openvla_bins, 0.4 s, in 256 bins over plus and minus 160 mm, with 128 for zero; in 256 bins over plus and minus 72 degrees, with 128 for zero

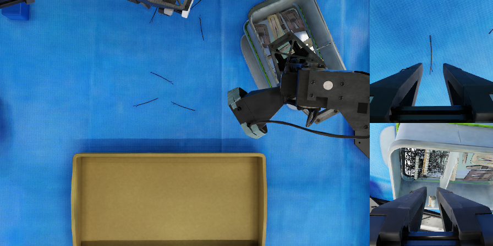R 214 -92 599, 27 -22 94, -54 -84 -4, 7. L -61 -242 666, -3 2 100, 93 36 2, 22. Camera 699, 2 0 -100

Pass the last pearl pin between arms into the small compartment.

130 126 155 128 132 134 0 128 128 128 128 128 128 100
